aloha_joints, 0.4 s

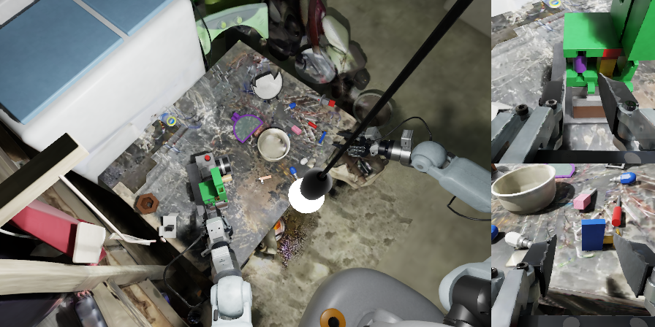R joints -123 33 85 105 74 -14 -20, 440 -541 69, 91 14 -39, 8 -98 -16, 49. L joints 124 66 -83 -92 -118 3 -13, 672 -79 149, 66 -56 -50, -66 -75 -4, 27. Camera 483 17 1099, 17 -28 -94, -85 -53 0
[2.168, 1.147, -1.449, -1.599, -2.064, 0.060, -0.231, 0.30, -2.150, 0.576, 1.480, 1.830, 1.296, -0.253, -0.345, 0.53]

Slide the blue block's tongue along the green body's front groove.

[2.168, 1.147, -1.449, -1.599, -2.064, 0.060, -0.231, 0.30, -2.152, 0.593, 1.467, 1.829, 1.268, -0.224, -0.325, 0.54]
